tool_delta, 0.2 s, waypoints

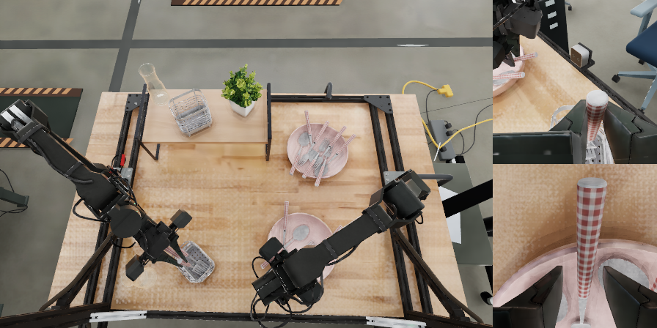R 103 870 26, 1 100 0, -68 0 74, 29. L -173 730 45, 64 53 -55, -65 -1 -76, 11. Camera 910, -2 92 38, 100 2 0

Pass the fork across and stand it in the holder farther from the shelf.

R499501500501500501471 L498500500500499500523
